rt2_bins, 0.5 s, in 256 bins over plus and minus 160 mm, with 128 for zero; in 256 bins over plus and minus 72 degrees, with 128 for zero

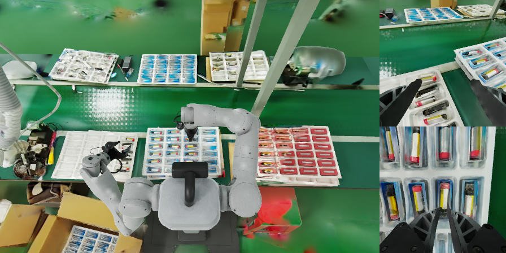R 425 4 110, -1 1 -100, 100 -3 -1, 15. L 355 395 148, 73 -34 -59, -38 -92 6, 82. Camera -145 -16 1280, 48 2 -88, 1 -100 -2

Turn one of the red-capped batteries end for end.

0 128 129 118 127 128 127 211 128 128 128 128 128 128 0
